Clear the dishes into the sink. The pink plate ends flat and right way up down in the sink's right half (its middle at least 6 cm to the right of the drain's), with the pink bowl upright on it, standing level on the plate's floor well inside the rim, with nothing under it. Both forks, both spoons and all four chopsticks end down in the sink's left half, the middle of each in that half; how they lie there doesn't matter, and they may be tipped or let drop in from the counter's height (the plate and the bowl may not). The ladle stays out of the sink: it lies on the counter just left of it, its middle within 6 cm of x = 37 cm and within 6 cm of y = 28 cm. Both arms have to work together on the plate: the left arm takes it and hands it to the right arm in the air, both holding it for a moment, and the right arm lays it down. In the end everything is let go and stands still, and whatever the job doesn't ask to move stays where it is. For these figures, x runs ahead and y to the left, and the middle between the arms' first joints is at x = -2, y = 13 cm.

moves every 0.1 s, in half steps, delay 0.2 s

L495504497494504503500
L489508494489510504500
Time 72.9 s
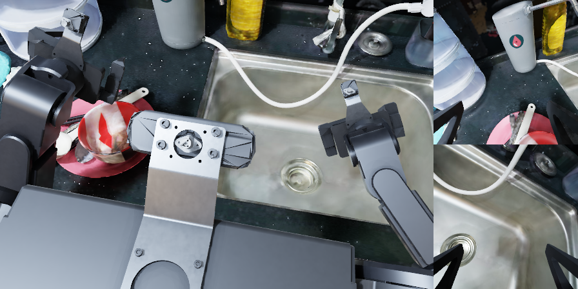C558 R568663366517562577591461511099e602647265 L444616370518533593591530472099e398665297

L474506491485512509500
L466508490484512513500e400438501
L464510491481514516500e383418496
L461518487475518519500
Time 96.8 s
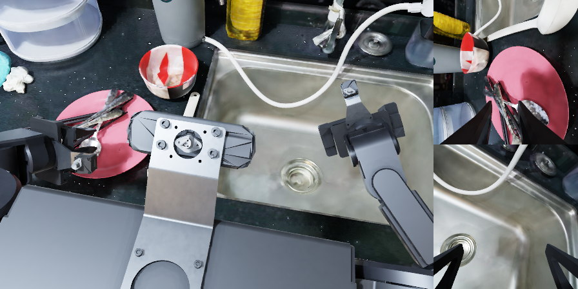C558 R568663366517562577591461511099e602647265 L438646340551555566496578438030e350579299

L477528464506498499500
L480532479506498499500
L482538481502500502500
L490528488504500501500
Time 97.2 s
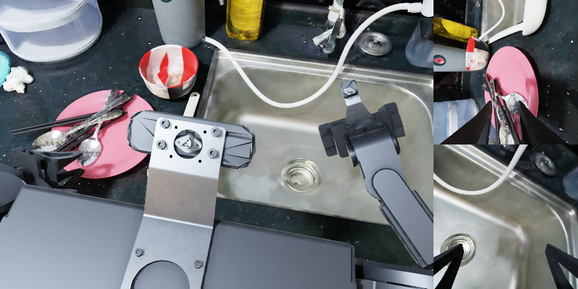C558 R568663366517562577591461511099e602647265 L434650331553549569498582443030e349579298

L493522495
L497520496
L498516500
L498514500
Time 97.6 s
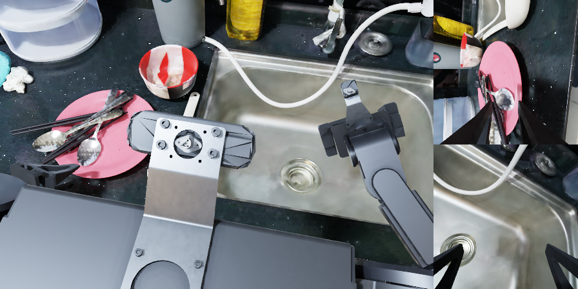C558 R568663366517562577591461511099e602647265 L433655330553548570498583444030e350583301

L498514500
L500514500
L500508500
hold
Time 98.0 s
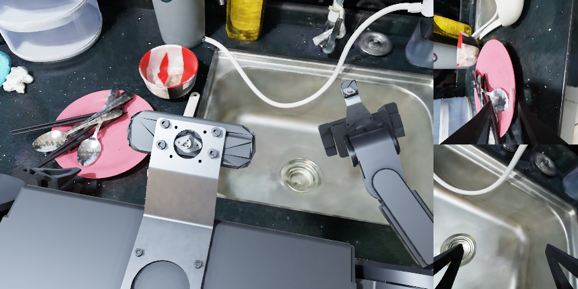C558 R568663366517562577591461511099e602647265 L433658329552549570498583444030e350585303

hold
hold
hold
hold
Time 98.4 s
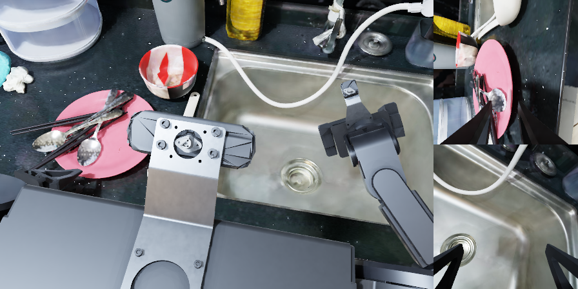C558 R568663366517562577591461511099e602647265 L433658329553548570498583444030e351587304

L505510507500500500495
L513518514500500500495
L523524522
L524524530
L521518533
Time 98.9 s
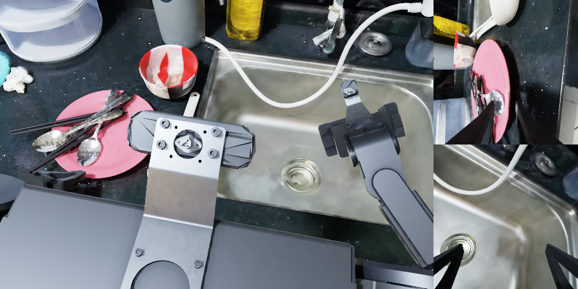C558 R568663366517562577591461511099e602647265 L435661330553549569498582443025e352590306

L519508533
L510500522504500499475e500508500
L505496515504500499475e497502494
L500496508502498498489
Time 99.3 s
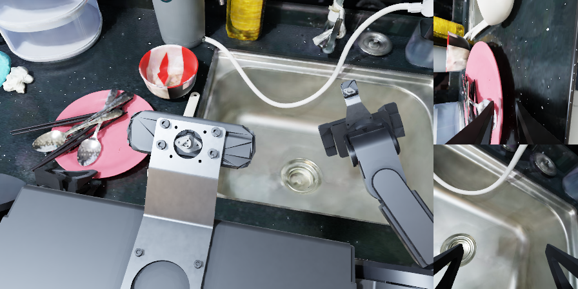C558 R568663366517562577591461511099e602647265 L438665335553549570497583444012e354594310

L499498506
L499498504
L499498504
L499488504504500501496
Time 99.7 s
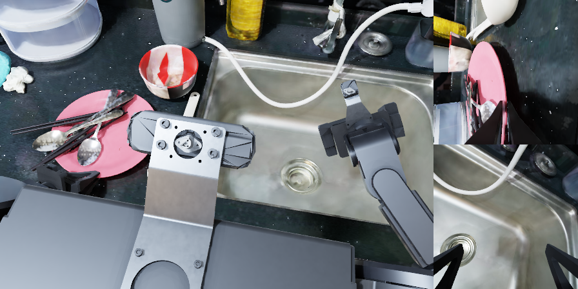C558 R568663366517562577591461511099e602647265 L438664335553548570498583444005e354595309

L499476506510500500496
L506448509516502499496
L509430513516500497496
L518406519513500495496
L528386527513502493496
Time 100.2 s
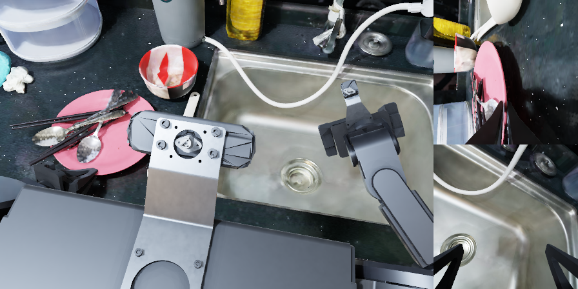C558 R568663366517562577591461511099e602647265 L437661335551546572496586448005e353591307

L528388527512500490496
L527402521512502490496
L522440510509504492496
L517458505509502494496
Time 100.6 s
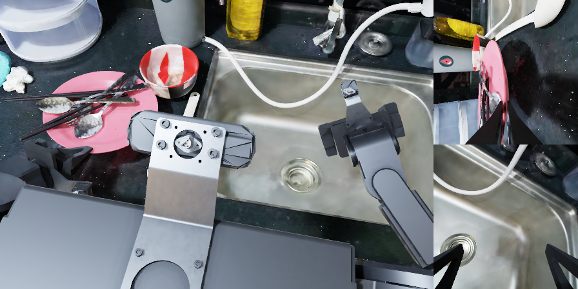C558 R568663366517562577591461511099e602647265 L439647340551544574496587451005e351584303

L513472502507502495496
L514474499505504495496
L513474502505502495496
L513474502507502495496
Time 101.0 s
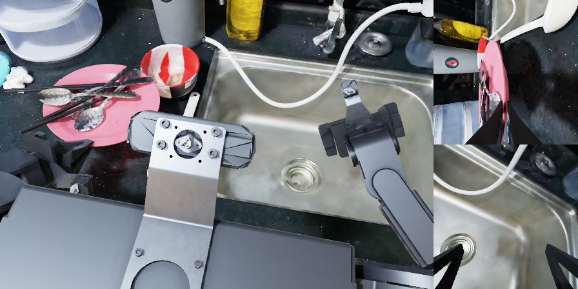C558 R568663366517562577591461511099e602647265 L439645340551543575497588452005e350583302

L509478502505502495496
L504490501
L500494502
hold
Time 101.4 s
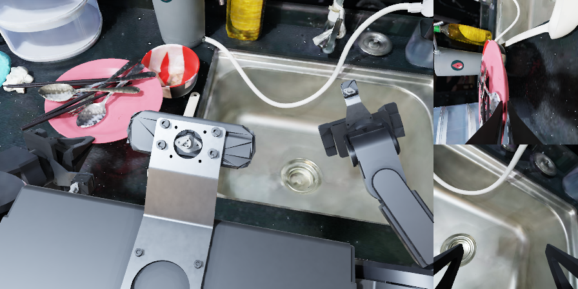C558 R568663366517562577591461511099e602647265 L441642341553540575498589454005e350583302

hold
hold
hold
hold
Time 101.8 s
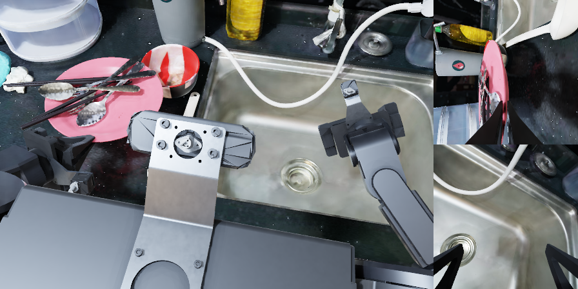C558 R568663366517562577591461511099e603646265 L441641341553539575498589454005e350583302

R499496496501494496500 L511500504500502500496
R499492494505486493500 L522500508500506500496
R504488487506480489493 L535498512502510498496
R504488479505476485493 L543498512502512498496
R499488474505472483490 L546500516502512498496
R497488472505468483494 L547500520504514497496
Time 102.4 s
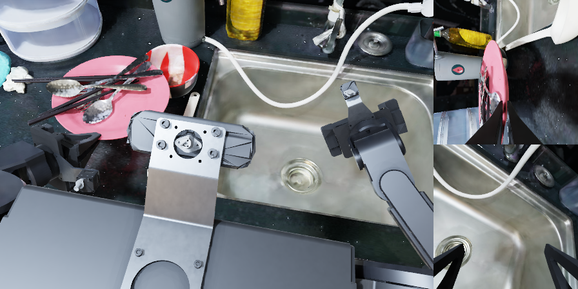C558 R568660366512556582586453519093e607642263 L446642342556540572495589454005e351585305

R499486472507466482491 L551500523504516497496
R501486471507468482494 L552504529502514500496
R499488472507468482491 L555504532502514500496
R497486472506468480494 L559502531504516499496
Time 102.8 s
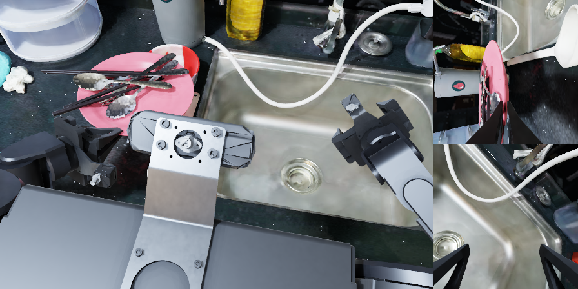C558 R568656362498549587574442534081e614632257 L455641345564539566492589455005e355590312

R501488473506470478491 L557504530504516499496
R501486473508468480494 L557506530504516499496
R499488474508468480491 L558506526504516499496
R501490473506470480494 L558504526502514500496
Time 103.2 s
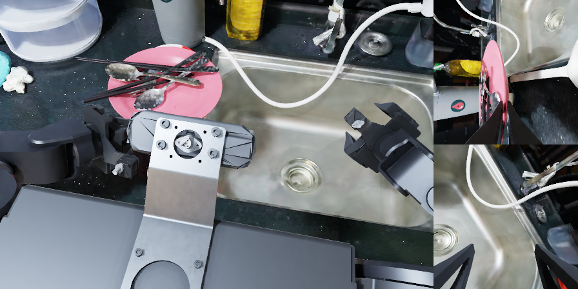C558 R567652359483543589556431545070e619621253 L467641349571538559487590457005e360594322

R495488474506468480492 L559506519502514500496
R495488474506468480495 L560506517504516499496e539530541
R494484479508468480494 L561508511502516500496e540532539
R490482481510468480500 L560508507502514498496
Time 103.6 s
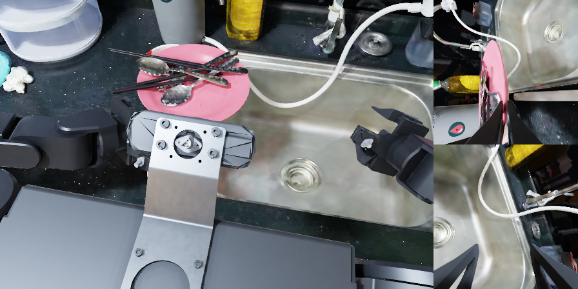C558 R566649354469541585536422551059e623611251 L478641351578537550482590460005e367598331

R489478484511470482495 L561514499500516500496
R489478486510470480500 L561512499500516500496
R487478484510468480495 L563508500502514498496
R485476485511468482500 L563508498502514498496
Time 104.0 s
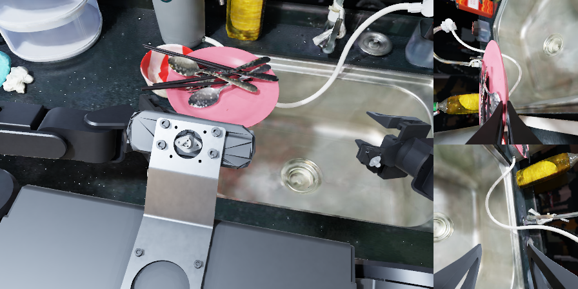C558 R564647351455541579513415551054e624605249 L489642350583536542479590463005e375603338

R487478484511468482495 L562512496500516500496
R487478484513468481500 L561510499502516500496
R492484491508482488500 L539508503502508500496
R492484489506482489500 L533510504500506502496
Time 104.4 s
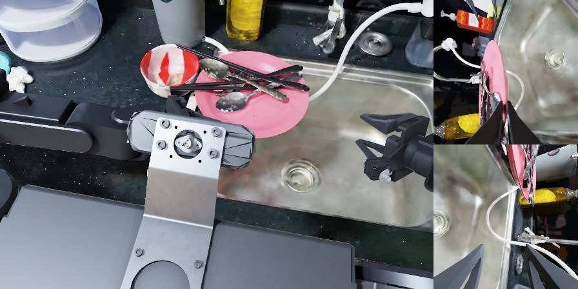C558 R560643348442541570491411544048e625601249 L501642348588535532477591466005e383606345

R487482486507474484500 L535512501500508502496
R492482491508482486500 L535510501500508500496e529516515
R493484493508486490494 L531510500500506500496e527518511
R492490489506484491494 L525508503500504500496
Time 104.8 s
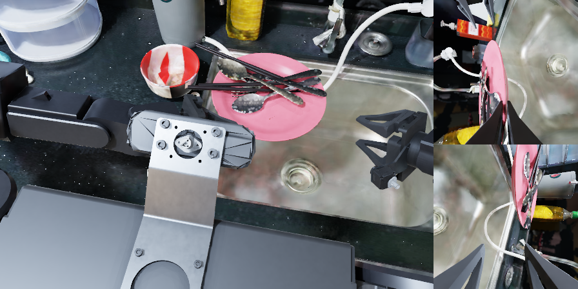C558 R559641346437543564479410539048e625599250 L507643347590535527474591468005e389608348

R494488491504486491500 L527510501
R497486494504490491500 L523508502500504500496
R495488495505490493500 L519506502
R495490493505490493500 L519506504502504500496
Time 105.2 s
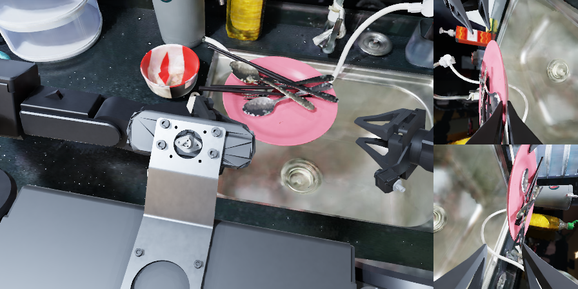C558 R558640345433544560471411534042e625599250 L510643346591535525474591468005e392609350

R497492494505492493500 L523506504
R497492494505492493500 L523506504502504500496
R497492496503494495500 L517504505
R497492496 L509504506
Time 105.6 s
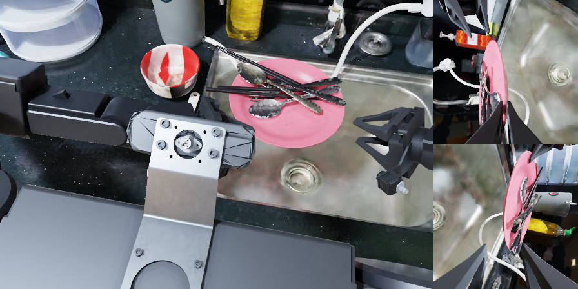C558 R557640344431546557466411531042e625598250 L513644346591534522473591469005e394610351

R500494498 L505504507
R500496498 L505506505
R500496498 L505506505
R500496498 L505504503
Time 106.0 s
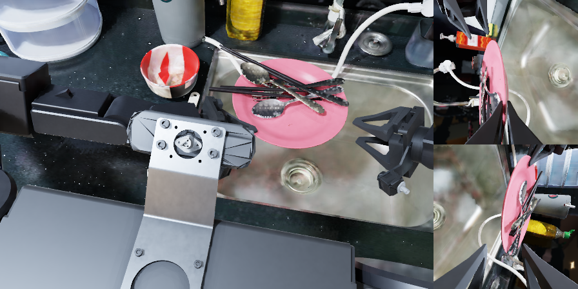C558 R557639344431546556466411530042e625598250 L513644346591534522473591470005e395610351

R500496498 L504502499
hold
hold
hold
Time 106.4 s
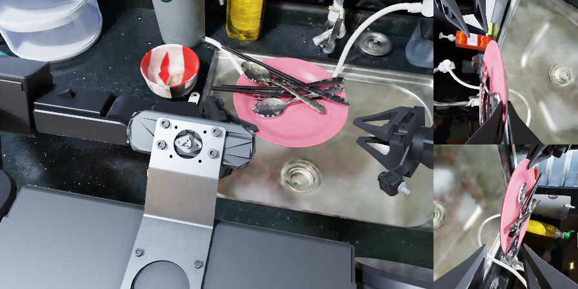C558 R557639343431546556465411530042e626598251 L514644347591534522473592470005e396610352

hold
R491510508
R481522516500500502500
R470526522
R468526523499500506500
R480520522
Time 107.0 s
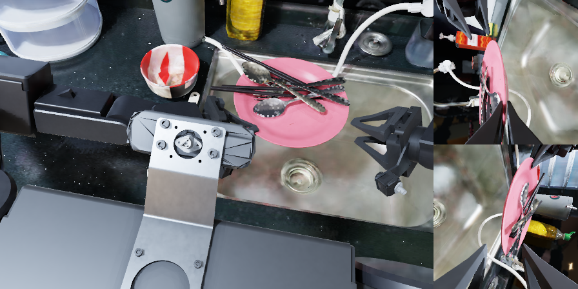C558 R554641345431546556463411528042e625600252 L514644347591534522473592470005e396610352

R490516522
R492516520
R491514518
R491514518
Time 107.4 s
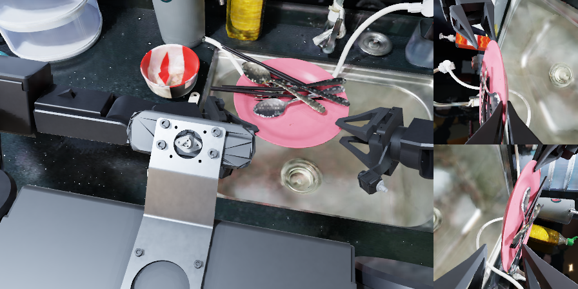C558 R550644347430546556464411528042e624606256 L514644347591534522473592470005e396610352

R491512518
R489512518
R493512516
R496508513499502504460
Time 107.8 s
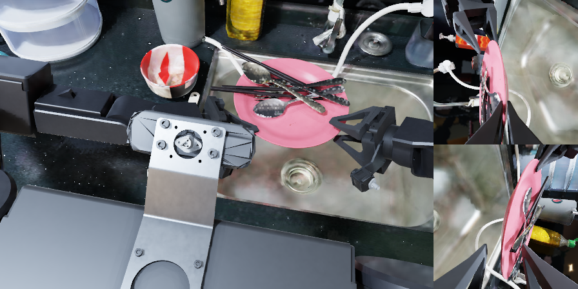C558 R548645348431546556464411528042e623609258 L514644347591534522473592470005e396610352

R500508510499502504460
R502506510498502502473
R500506508498502502493
R499504506
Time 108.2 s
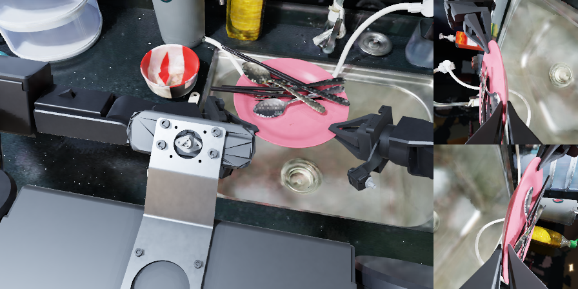C558 R548646349431545556464411528004e623610259 L514644347591534522473592470005e396610352

R499504504
R499504504
hold
hold
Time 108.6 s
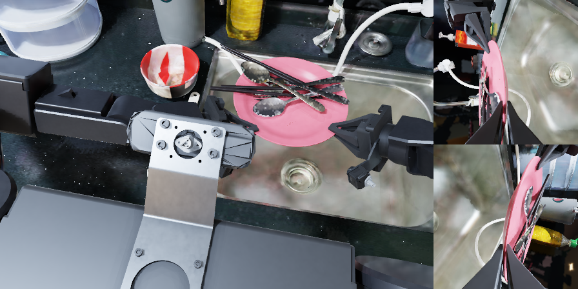C558 R548646350430545556465411529004e623610259 L514644347591534523473591470005e396610352

hold
hold
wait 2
L500498498500500500532
L502498498500500500532
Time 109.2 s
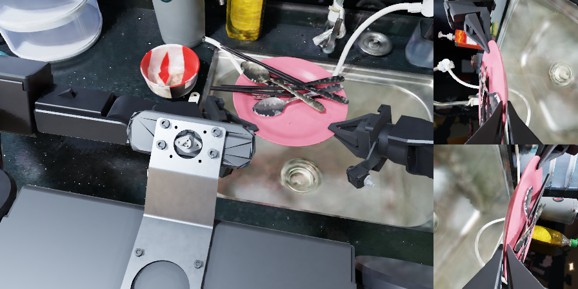C558 R548646350430545556465411529004e623611259 L514645347591534523473591470005e396610352

L500498498500500500525
R502496500 L500502502498500500506
R502494500 L499506504
R502494498 L497506505
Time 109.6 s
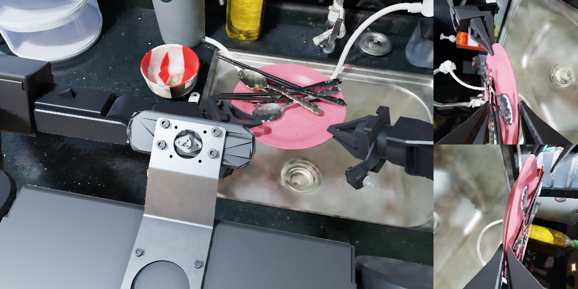C558 R548647350431546555465411530003e623611260 L514644346592534522473592470035e396610352

R502494500 L497506507
R500496500 L476498501
R500496500 L454488495
L431480493
L425474492
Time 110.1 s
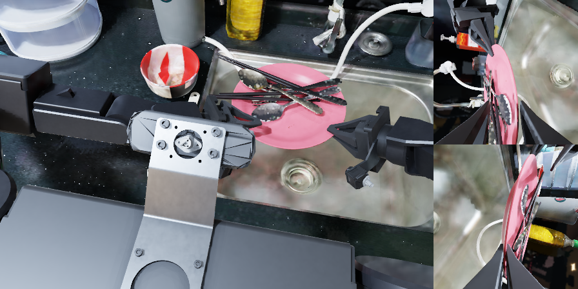C558 R548647350431546556465411530003e623611260 L511643346591534522473591470035e392608350

L433474492
R507502503500494500497 L434474496
R513506506500488498497 L433474499
R525512514499488496497 L423474505
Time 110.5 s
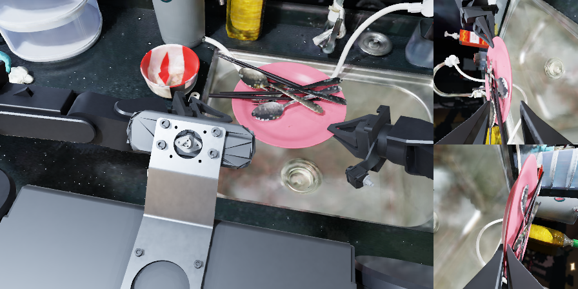C558 R547647349428545554466411529003e623611260 L498639345592534521473591470035e379602342

R524508518 L450482506
R526506519499492496497 L452482505
R528510519499482496497 L445478500
R536516530499482496497 L421476513
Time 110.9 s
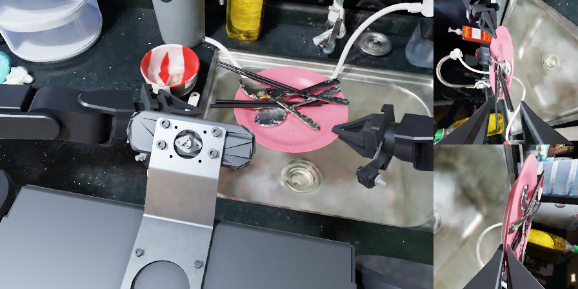C558 R551648350425547546461412526003e623611261 L488635345592534520473591470035e368594332

R526512528500490498497 L445484513502494502500e457478443
R517518525499490496497 L451484507e463482446
R515524524499482494497 L443484501
R516528530499482496497 L419488512
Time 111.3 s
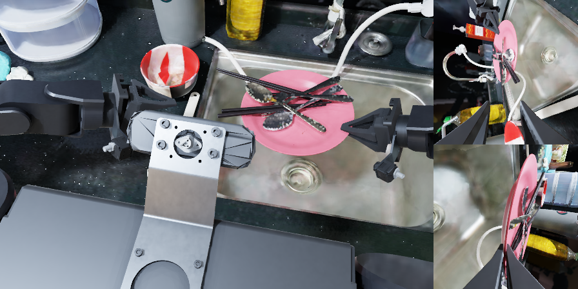C558 R556651352421549537456413521003e622612265 L477631347592533521474592471035e359588321

R515520528500492498497 L445494513
R515528524497494496497 L448492518
R510538522499488494497 L439488520
R505548527497486494497 L414488531503492504500
